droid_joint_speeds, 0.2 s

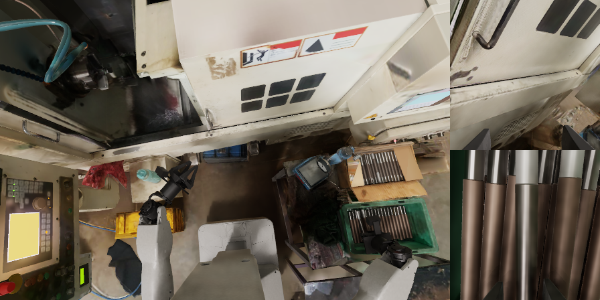R joints 36 -1 -50 111 44 -37 75, 123 -563 87, 23 1 -97, 9 -100 1, 24. L joints -23 5 2 -120 26 32 35, 456 103 300, 71 -70 -11, -56 -65 50, 43. Torso joints -217. Base. Head -10 52. Camera 306 -73 1150, 23 5 -97, -10 -99 -8

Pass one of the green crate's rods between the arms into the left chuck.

[-0.02, 0.03, 0.03, -0.03, 0.01, 0.02, -0.03, 0.74, 0.00, 0.00, 0.00, 0.00, 0.00, 0.00, 0.00, 0.51, 0.000, 0.000, 0.000, 0.00, 0.00, 0.00]
